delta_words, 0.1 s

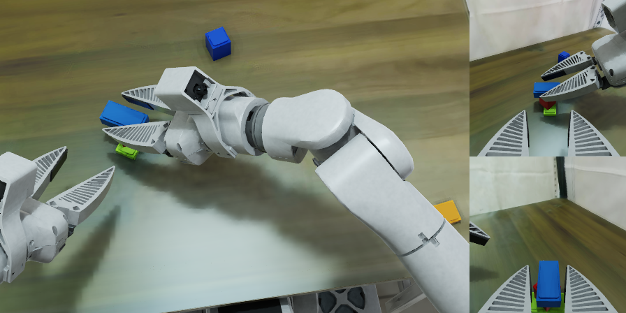R -157 802 382, -78 54 32, 38 0 93, 50. L -197 763 288, 30 64 71, 92 -1 -39, 60. Camera 882, 0 93 37, 100 0 0

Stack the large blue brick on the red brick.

R right 32 up 20 near 12 tipaway 0 open 1 L right 0 tipaway 0 open 1
